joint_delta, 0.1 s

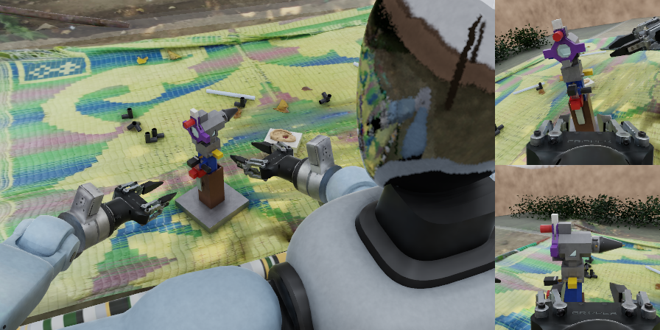R joints -3 47 -52 129 71 -10 61, 508 25 229, 88 41 -25, 42 -91 0, 63. L joints -32 -3 84 -108 -60 -12 24, 487 206 187, 57 -75 -34, -82 -53 -22, 39. Camera -243 272 883, 71 -24 -66, -32 -95 0

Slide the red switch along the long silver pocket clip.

R498481500518498504496501 L500500500500500500500501
